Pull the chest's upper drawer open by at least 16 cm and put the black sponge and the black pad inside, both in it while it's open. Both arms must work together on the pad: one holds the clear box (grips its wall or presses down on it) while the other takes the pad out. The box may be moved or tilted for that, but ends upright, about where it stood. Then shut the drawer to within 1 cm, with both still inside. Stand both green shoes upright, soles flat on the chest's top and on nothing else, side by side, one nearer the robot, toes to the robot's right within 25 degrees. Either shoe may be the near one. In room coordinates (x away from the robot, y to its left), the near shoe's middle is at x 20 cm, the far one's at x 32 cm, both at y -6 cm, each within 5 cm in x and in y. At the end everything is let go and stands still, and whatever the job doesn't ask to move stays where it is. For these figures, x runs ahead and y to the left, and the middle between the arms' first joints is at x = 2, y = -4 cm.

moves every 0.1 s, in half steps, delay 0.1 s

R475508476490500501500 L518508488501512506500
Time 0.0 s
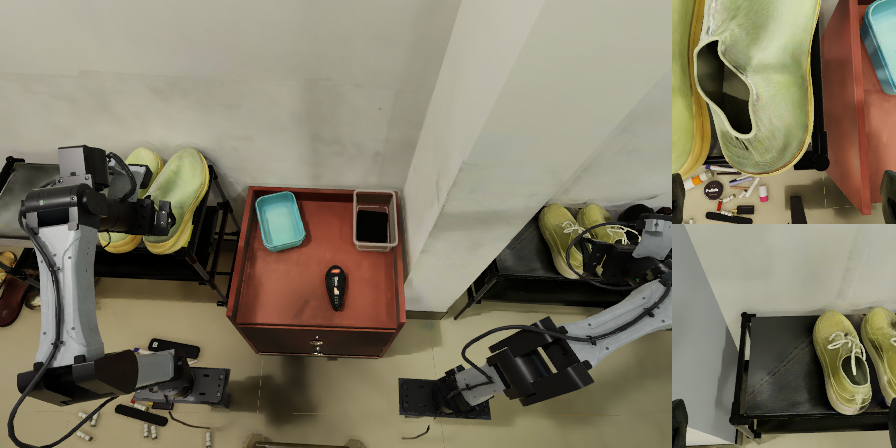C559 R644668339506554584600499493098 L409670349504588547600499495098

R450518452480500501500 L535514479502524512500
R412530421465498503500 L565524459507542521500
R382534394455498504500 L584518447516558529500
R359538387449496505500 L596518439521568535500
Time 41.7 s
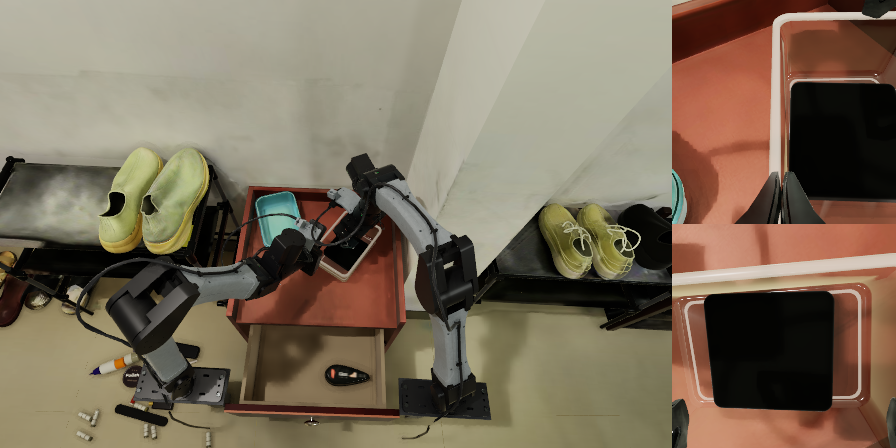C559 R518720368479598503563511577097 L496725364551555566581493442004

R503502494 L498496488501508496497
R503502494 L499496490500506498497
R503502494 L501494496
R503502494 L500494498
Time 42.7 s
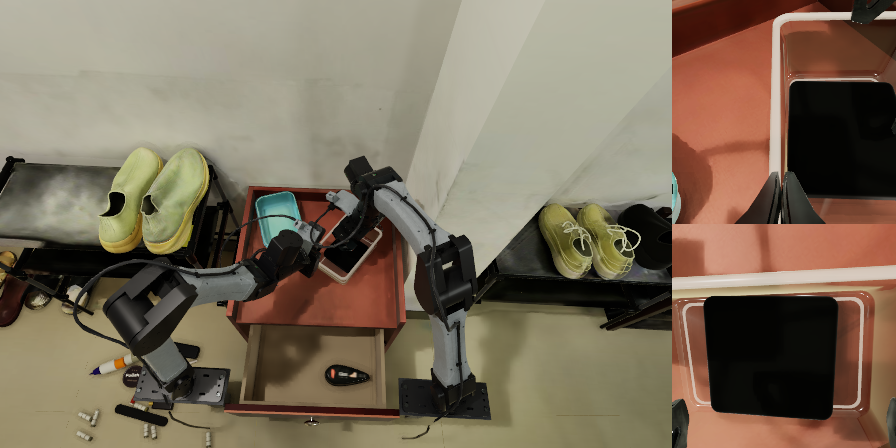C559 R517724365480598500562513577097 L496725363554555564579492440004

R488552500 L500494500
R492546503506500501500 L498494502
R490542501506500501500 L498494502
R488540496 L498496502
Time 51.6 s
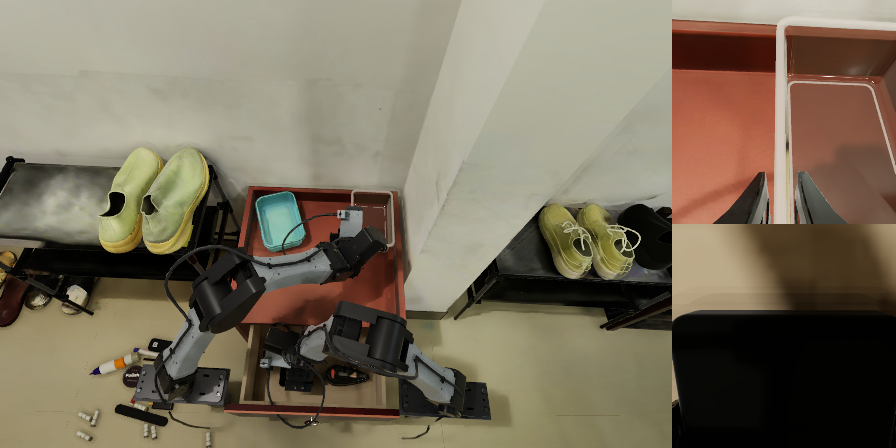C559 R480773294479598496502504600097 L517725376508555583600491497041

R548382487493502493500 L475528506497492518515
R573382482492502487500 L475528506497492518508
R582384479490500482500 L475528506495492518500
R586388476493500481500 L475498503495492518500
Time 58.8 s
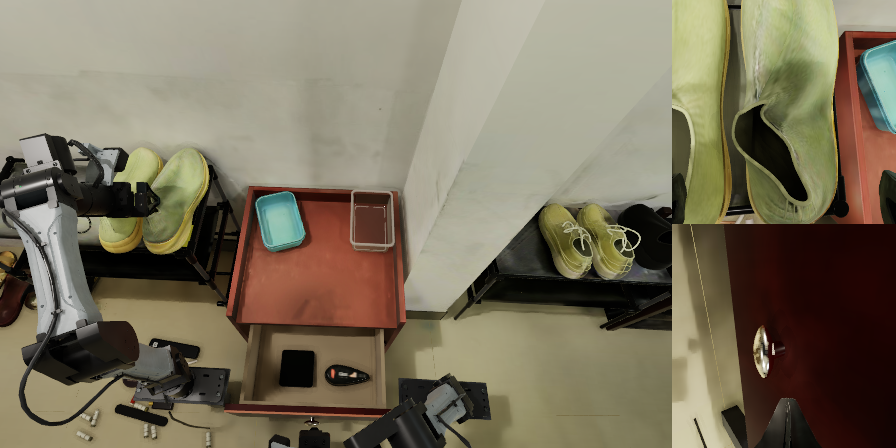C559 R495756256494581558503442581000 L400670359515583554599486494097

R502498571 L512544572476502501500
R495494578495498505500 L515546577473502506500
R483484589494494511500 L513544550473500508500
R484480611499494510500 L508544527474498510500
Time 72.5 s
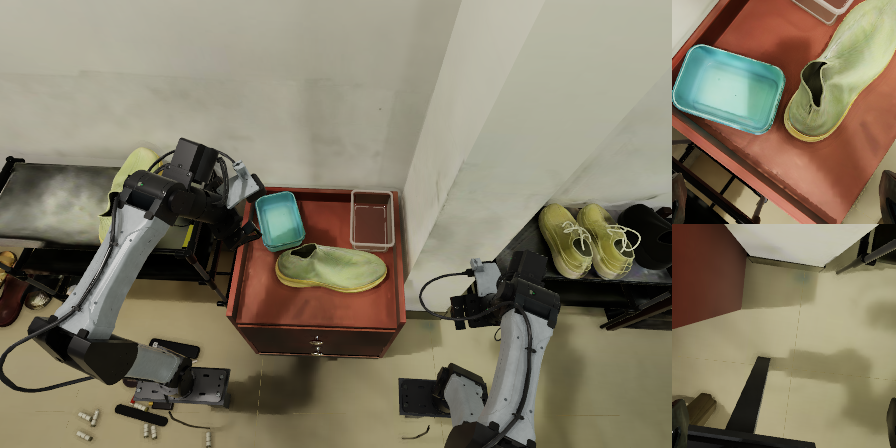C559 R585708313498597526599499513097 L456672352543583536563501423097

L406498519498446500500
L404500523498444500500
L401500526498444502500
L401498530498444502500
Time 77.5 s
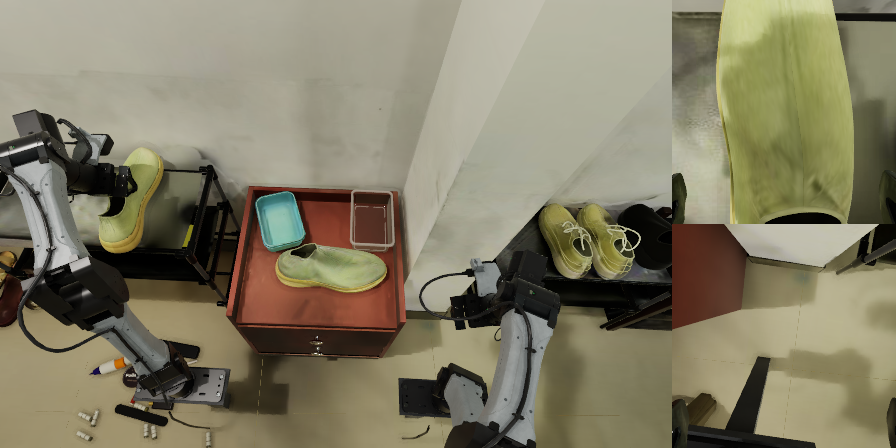C559 R585708313498597526599499513097 L378682376504591541600497499097

L497564504475492504500
L500564500477494505500
L500572498475496503500
L500578502475496503500
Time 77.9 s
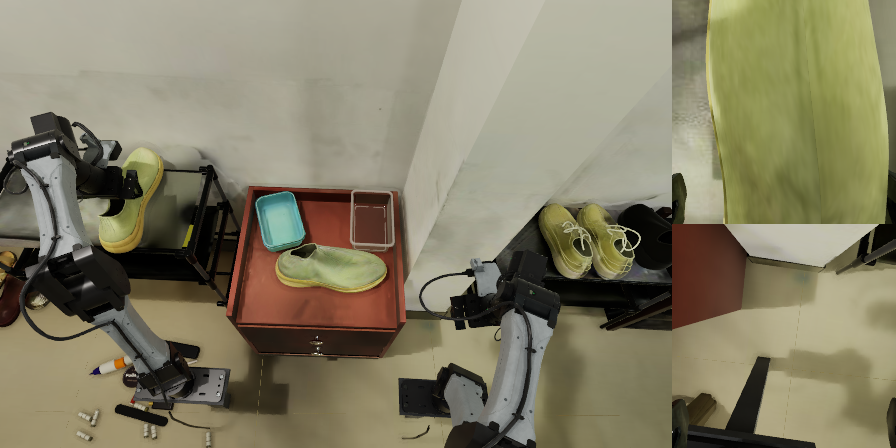C559 R585708313498597526599499513097 L378688376502594534600497501097

L499576504477498503500
L499556506483498504500
L497540508489498506500
L495526507491498507500
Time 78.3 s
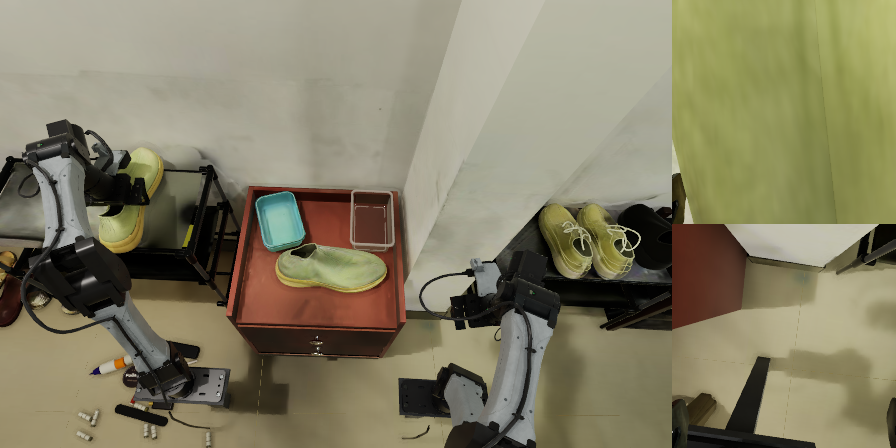C559 R585708313498597526599499513097 L378696375504596526600496501097

L495524505493498507500
L495522505493496505460
L495522505493496505460
L495522505493496505460
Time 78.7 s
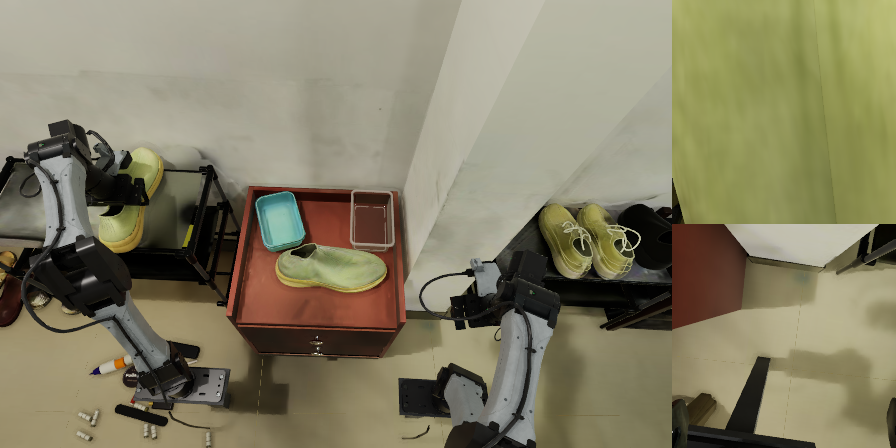C559 R585708313498597526599499513097 L379696375504597526600496501088

L493522505493496505460
L493522505493496505460
L493522505493496505460
L495522505493496505490
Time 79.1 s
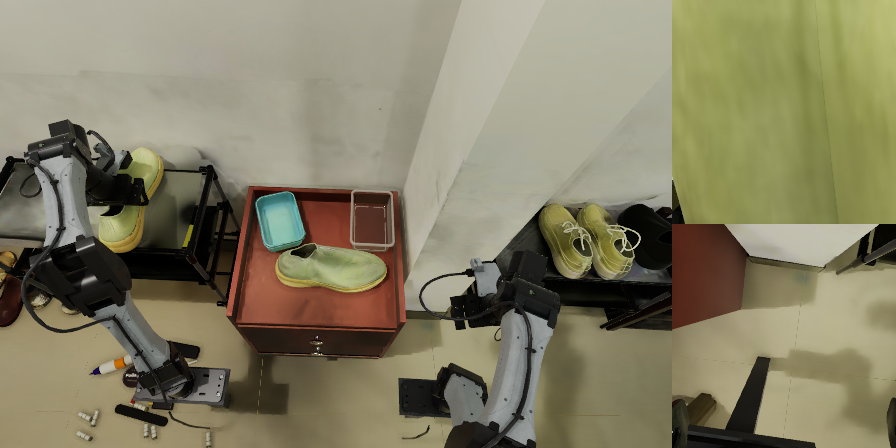C559 R585708313498597526599499513097 L379696375504597526600496501088

L495522505493496505490
L493520505493496505490
L493520505493496505490
L494496501497496506490
L494472497499496506490
L495444493509496505490
L496418487519496507490
L500404484530498504490
L503386480540498506490
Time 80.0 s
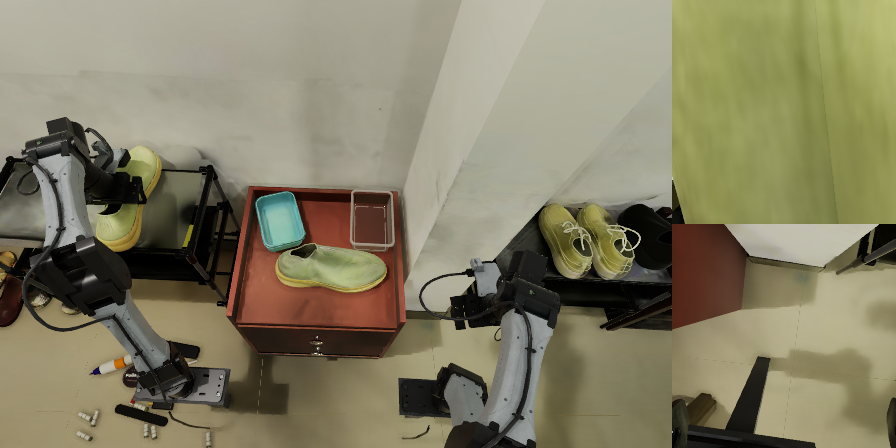C559 R585708313498597526599499513097 L378694375502596526600497501088

L505394482538500505490
L508416489530500504490
L508448503522502501490
L507468509516504500490
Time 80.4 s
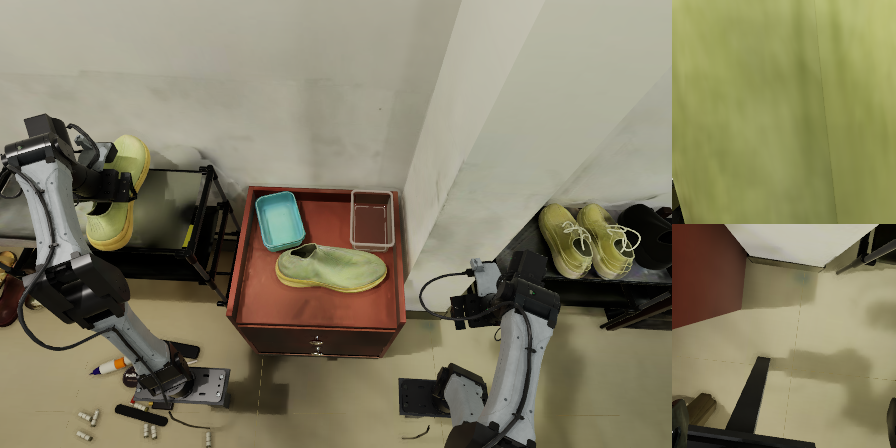C559 R585708313498597526599499513097 L378684372500593536600499503088

L505470509514504500490
L503470508514502502490
L503470508514502502490
L503470508514502502490
L503470508514502502490
L503470508514502502490
L503470508514502502490
L503472508514502502490
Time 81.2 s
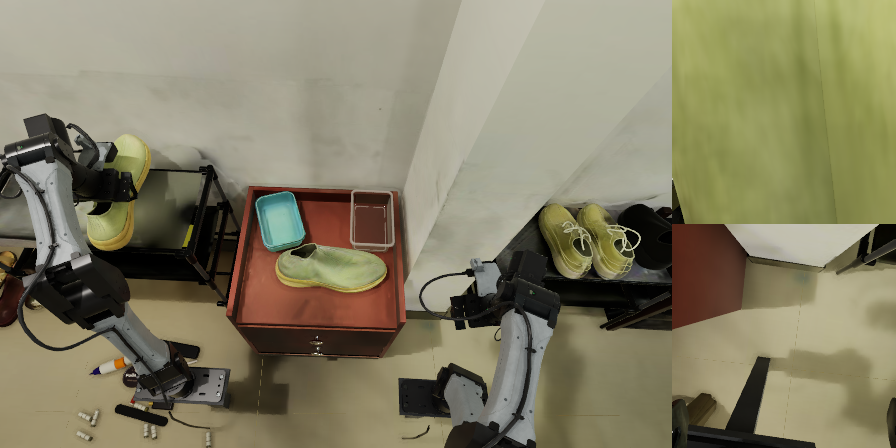C559 R585708313498597526599499513097 L378684372501593536600498503088

L501472506514502502490
L501474504512502504490
L500476502510502503490
L500480502508502503490
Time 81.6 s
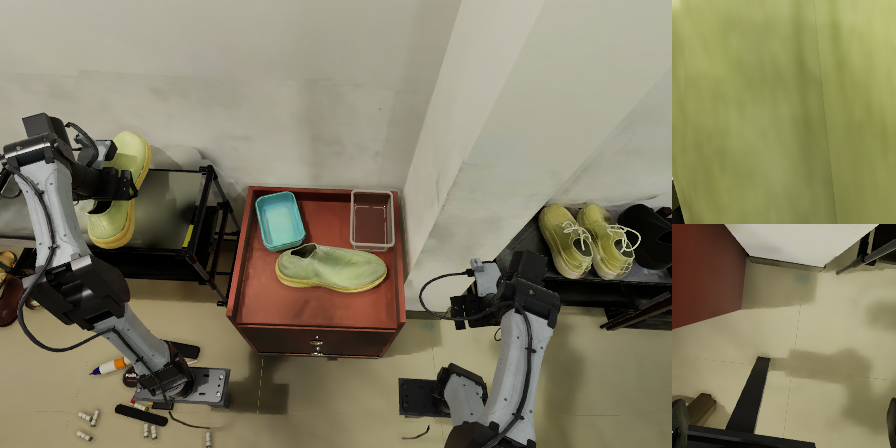C559 R585708313498597526599499513097 L378683373501592539600498502088

L500482502508500503490
L498482502508500503490
L500482502508500503490
L498482500508500503490
L498482500508500503490
L500482500508500503490
L500482500506500503490
L500482500506500503490
L500482500506500503490
L535482495506510503490
L570482490506518503490
L610484481506530503490
L642486480504538503490
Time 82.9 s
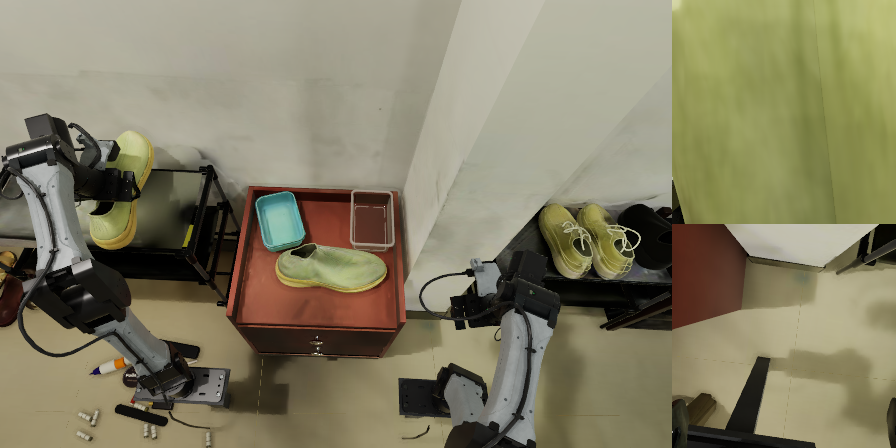C559 R585708313498597526599499513097 L385681371503592539600498496087

L648490483504540503490
L644494484504540503490
L636502479502538502490
L635504477500538502490
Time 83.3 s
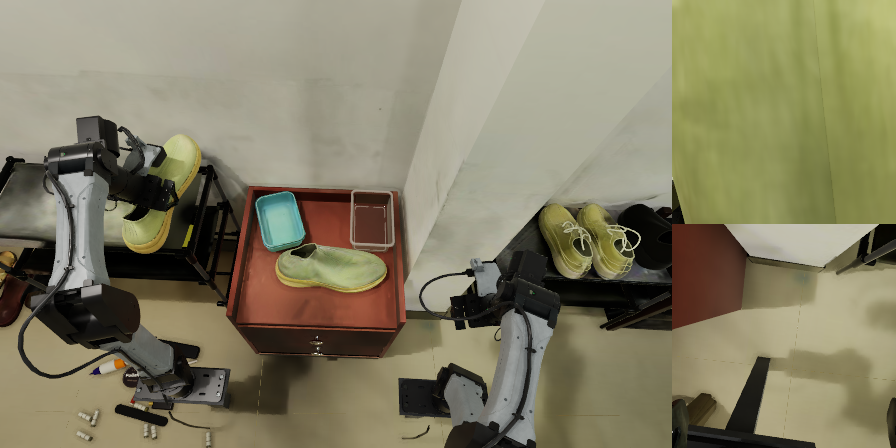C559 R585708313498597526599499513097 L411680368512592538596499472087

L630508466500540502490
L625510459499542504490
L613518446499542504490
L603520442501544506490
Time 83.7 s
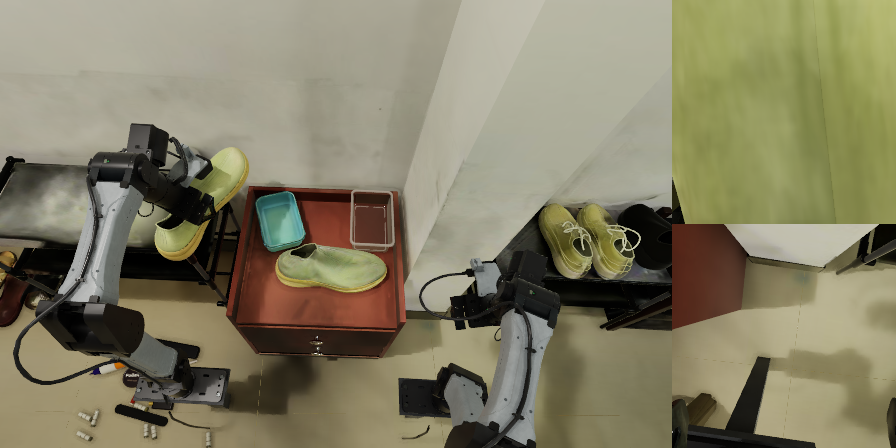C559 R585708313498597526599499513097 L433682361521592533586498449087

L590526436501546506490
L582526437501548508490
L574530434501550508490
L574530434501550508490
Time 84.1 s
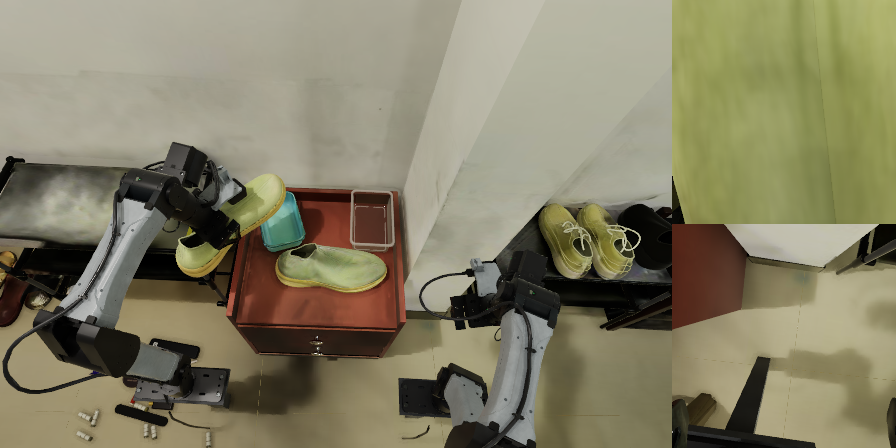C559 R585708313498597526599499513097 L447686350527593525570498429087

L573532430501552508490
L575532430501552506490
L573534430501552506490
L573534430501552506490
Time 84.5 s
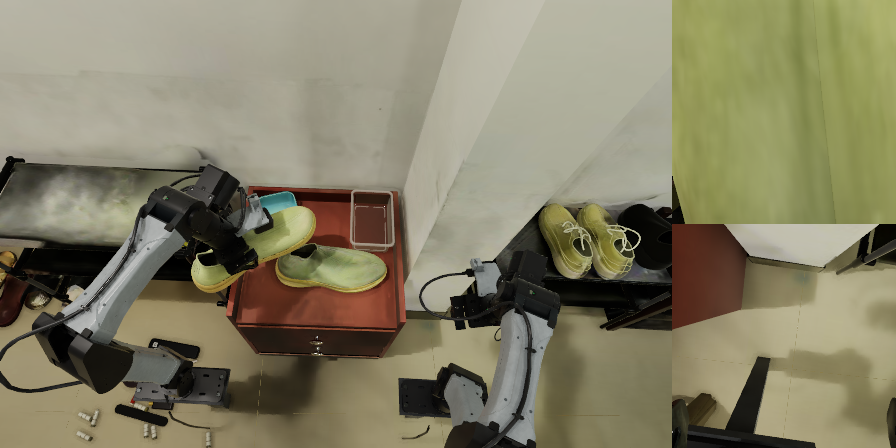C559 R585708313498597526599499513097 L460690338530594515548499412087

L577536428501552506490
L579540429501552506490
L584556435499550508490
L589572442499546508490
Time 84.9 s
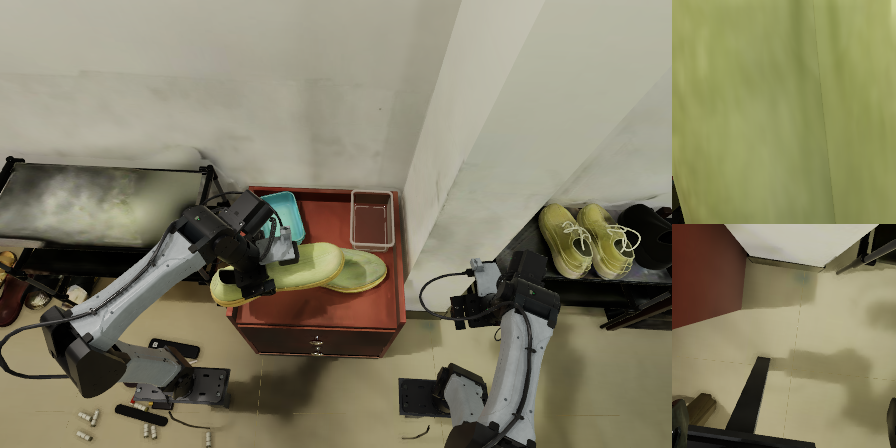C559 R585708313498597526599499513097 L473695326531595506521499402087

L595596461499540510490
L599618474498534512490
L586622492500522512490
L572620502503516508490
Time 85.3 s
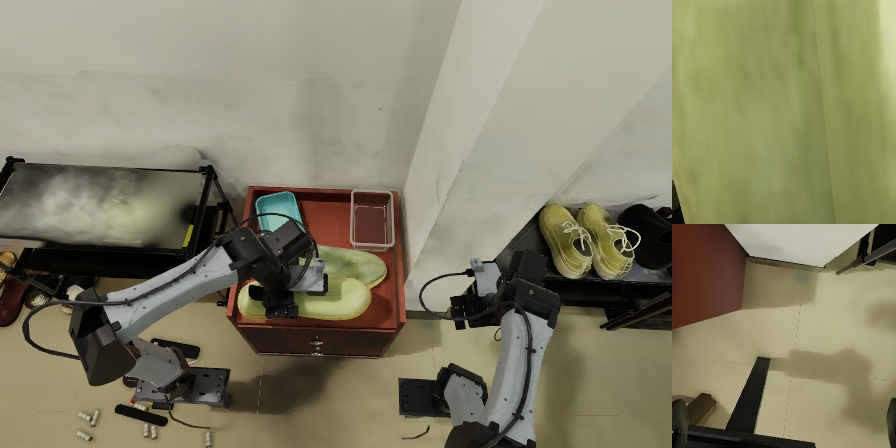C559 R585708313498597526599499513097 L486707319529596498503497400087

L547608509505506505490
L529602510505502505490
L515594510505500505490
L511592510503498505490
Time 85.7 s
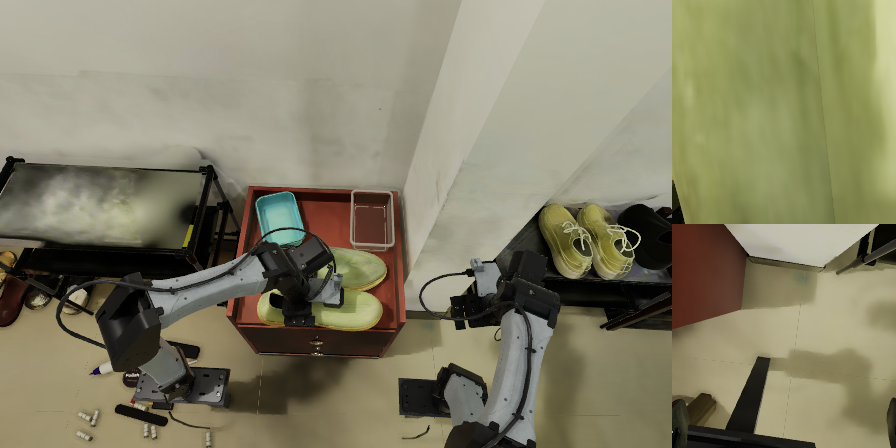C559 R585708313498597526599499513097 L493724319528596497498498400087

L507584509503496505490
L505576509503494507490
L501554508503496507490
L499538506501496506490
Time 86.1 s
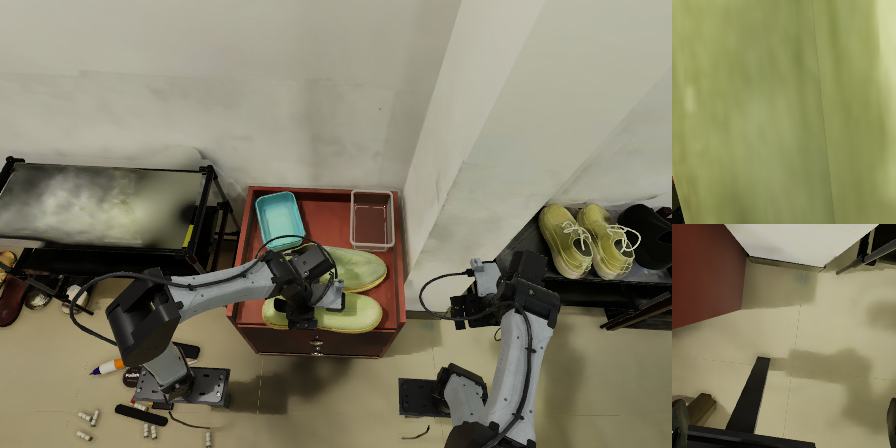C559 R585708313498597526599499513097 L494732321528596499499499400087

L496530501501496506514
L492528499499496508510
L488530496499498510509
L485532494496498512500
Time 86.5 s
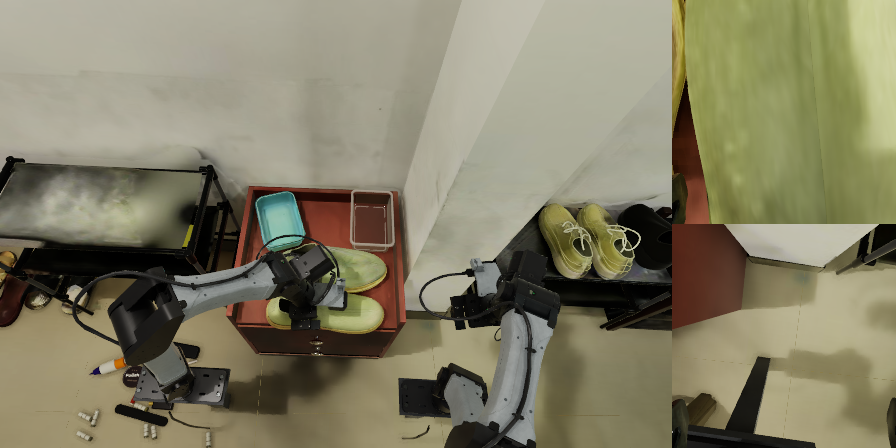C559 R585708313498597526599499513097 L496732322531595500499501400096

L483532491496498514500
L483532491496498514500
L483532491496498514500
L483532491496498514500
L483502491496498512500
L483472491497498510500
L483436493497498508500
L487402494
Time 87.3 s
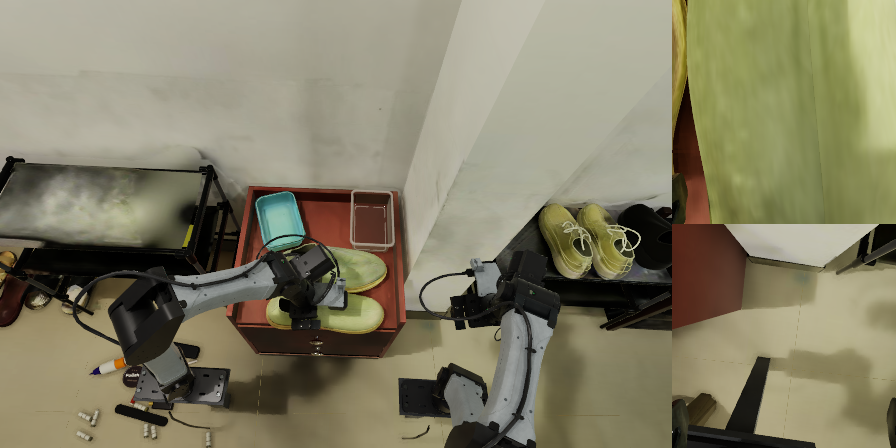C559 R585708313498597526599499513097 L496731322530595500500500400096

L482380495498498502500
L475374492498496500500
L443386492496492499500
L414398494494486499500
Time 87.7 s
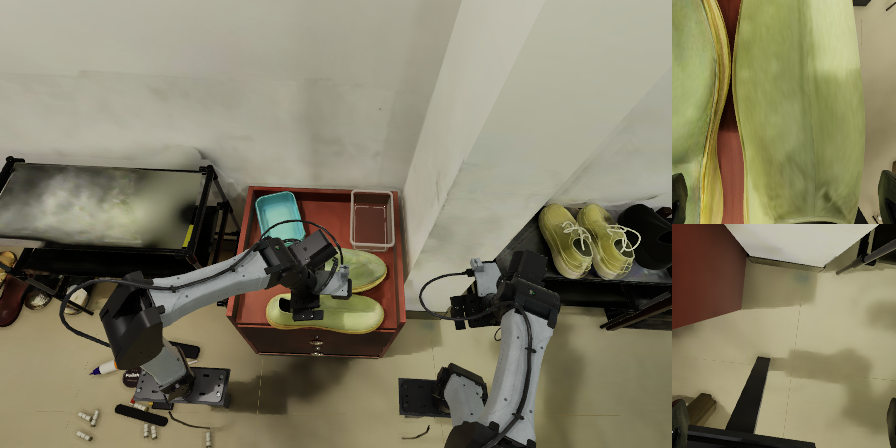C559 R585708313498597526599499513097 L498712323535594503500503400096

L383416499492478499500
L370426504493474495500
L366436503495476493500
L363452496493478495500
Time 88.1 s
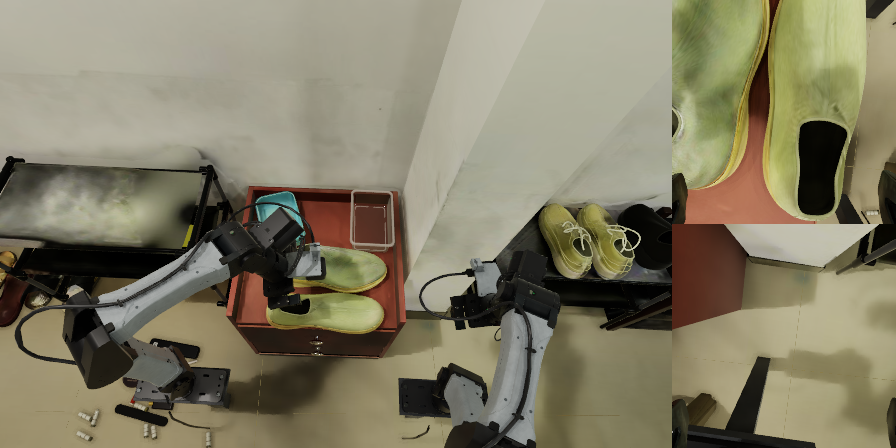C559 R585708313498597526599499513097 L480698328540591511517504402096

L381472487488484498500
L402482482488490498500
L439496473486498502500
L466506467488504502500
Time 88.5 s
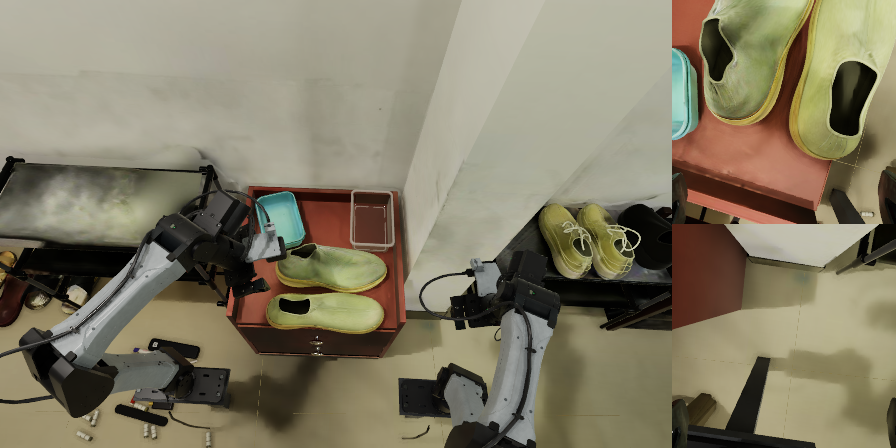C559 R585708313498597526599499513097 L464692332542589516529504404096

L484510467488506502500
L488508470490506503500
L488508472492506503500
L488508472492504503500
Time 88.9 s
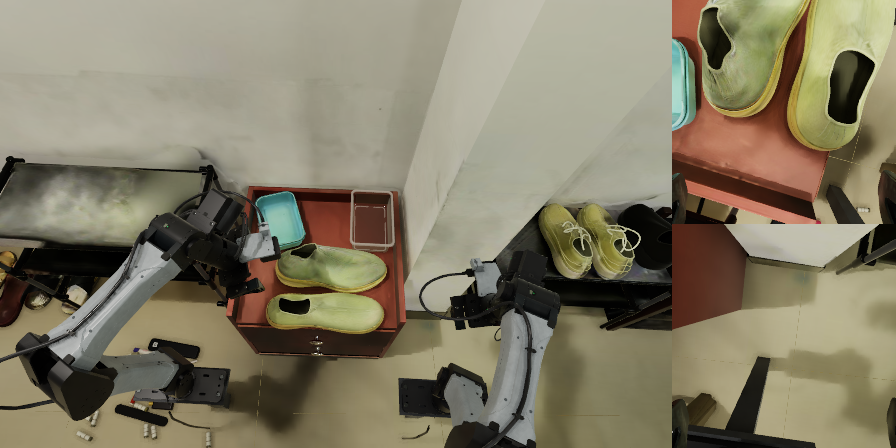C559 R585708313498597526599499513097 L464692331542590514528502404096

L488506474492504503500
L488506474492504503500
L488506474492504503500
L488506474492504503500
L488506474492504503500
L489506478492502503500
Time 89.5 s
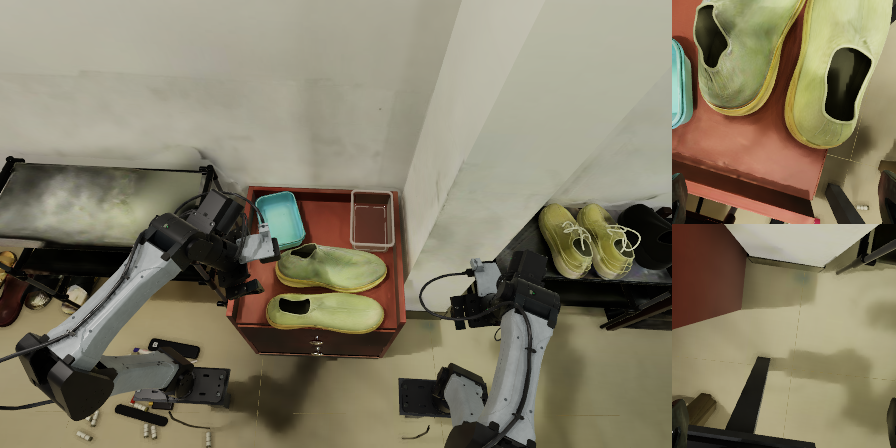C559 R585708313498597526599499513097 L464692329542590513527501404096

L492504485494502501500
L495502491
L497502495
hold
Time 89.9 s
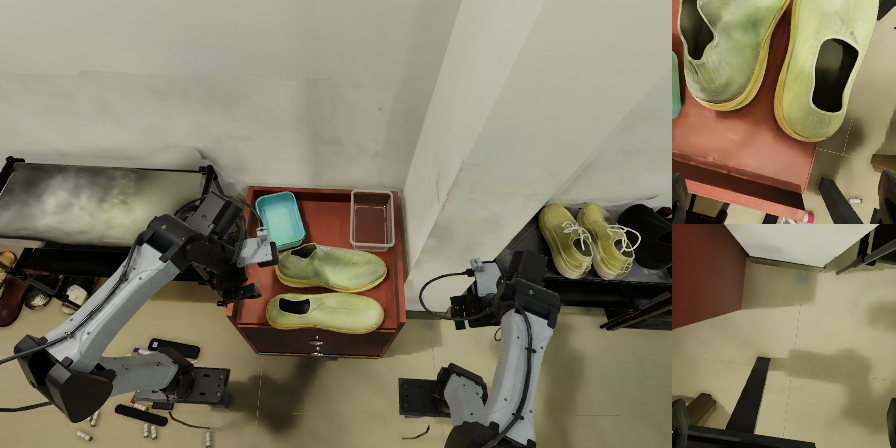C559 R585708313498597526599499513097 L463693328541590510526499403096

hold
hold
hold
hold
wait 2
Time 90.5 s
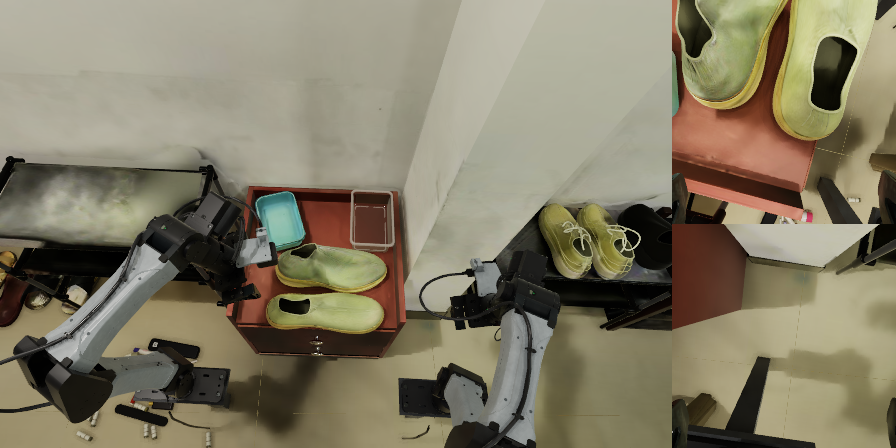C559 R585708313498597526599499513097 L463693327541591510526499403096

hold
hold
hold
hold
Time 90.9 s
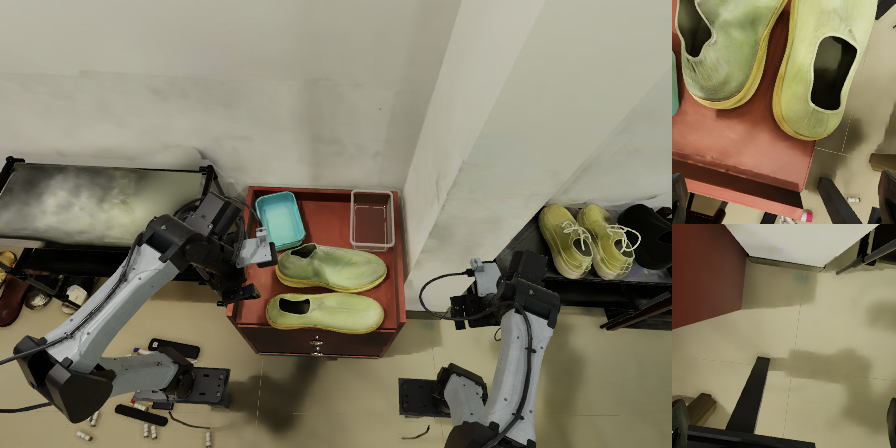C559 R585708313498597526599499513097 L463693327541591510526499403096

hold
hold
hold
hold
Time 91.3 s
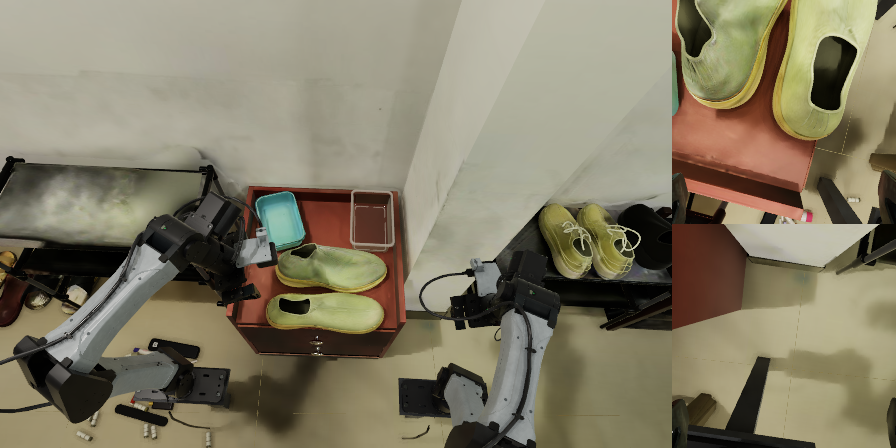C559 R585708313498597526599499513097 L463693327541591510526499403096

done
